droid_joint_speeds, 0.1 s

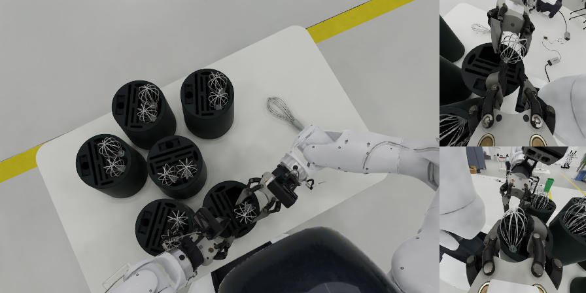R joints -34 -33 1 -99 -73 -45 -44, 237 -41 255, -29 95 -6, 95 30 8, 50. L joints 38 -25 3 -131 34 -4 -8, 215 6 239, 15 -88 -45, -93 -27 23, 21. Camera 225 34 1227, 19 -9 -98, -42 -91 0

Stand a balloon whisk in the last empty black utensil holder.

[0.03, 0.02, 0.00, -0.03, 0.04, -0.03, 0.16, 0.92, 0.00, 0.00, 0.00, 0.00, 0.00, 0.00, 0.00, 0.82]
